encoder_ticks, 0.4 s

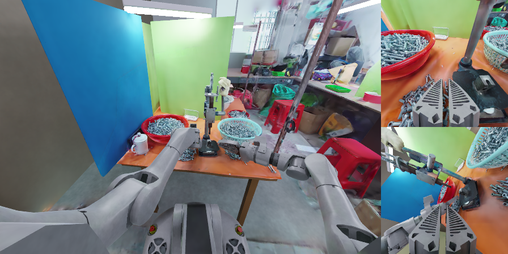R joints -73 -14 20 -84 55 -71 32, 362 -132 145, 62 78 -14, 21 -33 -92, 16. L joints 51 -10 20 -66 -22 48 30, 506 12 33, 75 -3 -66, -5 -100 -1, 16. Base. Camera -240 23 594, 87 1 -50, 1 -100 0
1216,1883,2272,1098,2678,1238,2411,16,2632,1934,2276,1301,1797,2594,2387,16,0,0,2048

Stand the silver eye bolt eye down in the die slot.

1216,1883,2272,1098,2678,1238,2411,17,2590,1949,2303,1370,1746,2557,2393,10,0,0,2048
